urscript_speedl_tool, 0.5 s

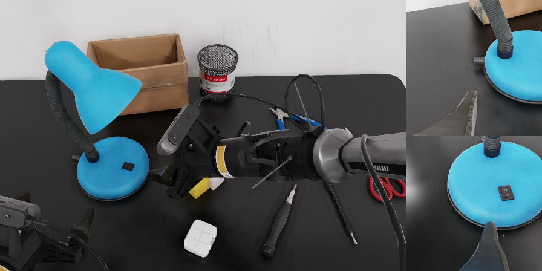R -66 482 328, -75 57 33, 42 2 91, 58. L -223 472 235, 15 42 89, 97 9 -21, 100. Camera 565, 0 78 62, 100 0 0

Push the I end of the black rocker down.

speedl(in_tool([0.008, 0.005, -0.103, -0.07, 0.04, 0.04]), a=5) # right
rq_move(52) # right
speedl(in_tool([0.000, 0.000, 0.000, 0.00, 0.00, 0.00]), a=5) # left
rq_move(0) # left
